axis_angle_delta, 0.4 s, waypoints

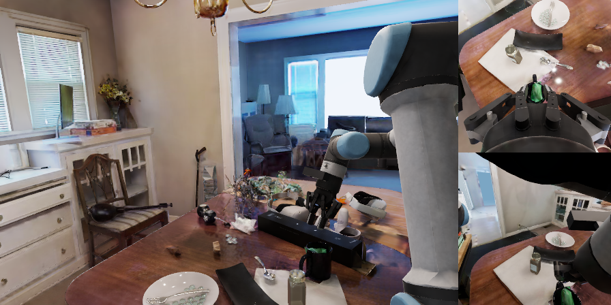R 486 -350 189, 16 38 -91, 90 -43 -2, 38. Camera 134 533 595, 61 -77 -18, -79 -61 -3

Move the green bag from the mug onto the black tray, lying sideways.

position: -1.6 -2.6 -4.6; rotation: 0.22 -0.64 0.73 3.3; gripper: 6.6
